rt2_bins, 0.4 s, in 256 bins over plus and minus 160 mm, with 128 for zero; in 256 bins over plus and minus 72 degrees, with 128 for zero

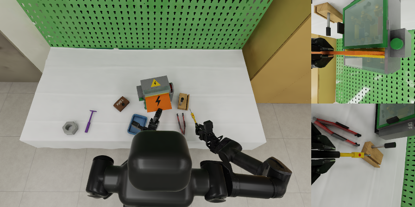R 368 -288 93, 72 26 -64, 34 -94 0, 16. L 425 -14 218, 94 -35 0, 0 1 100, 6. Camera -21 12 1269, 43 0 -90, 3 -100 1

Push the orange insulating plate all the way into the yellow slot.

0 128 128 128 128 128 128 254 146 129 128 128 128 132 255
